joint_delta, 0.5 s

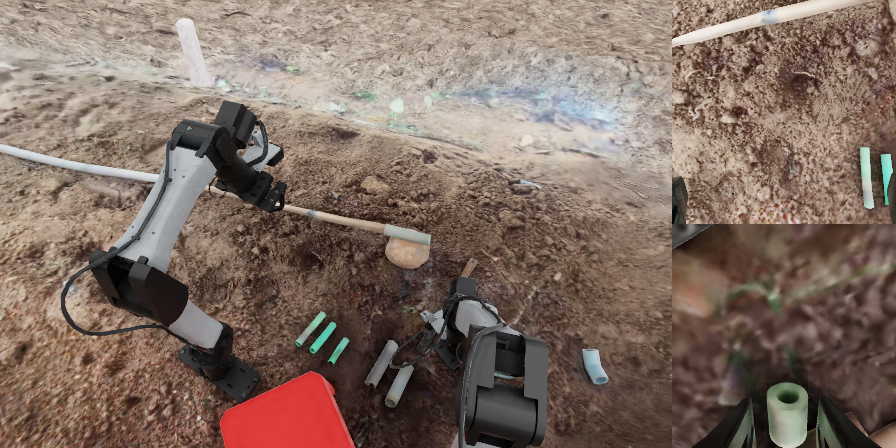R joints 18 105 59 -41 12 -43, 311 -199 374, 12 -19 -98, 87 -46 19, 33. L joints 13 77 96 -82 5 11, 278 313 670, 45 1 -89, 2 -100 -1, 98. Camera -143 -142 1254, 56 35 -75, 53 -85 0

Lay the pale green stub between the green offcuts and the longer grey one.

R494516492518502496499 L500500500500500500501
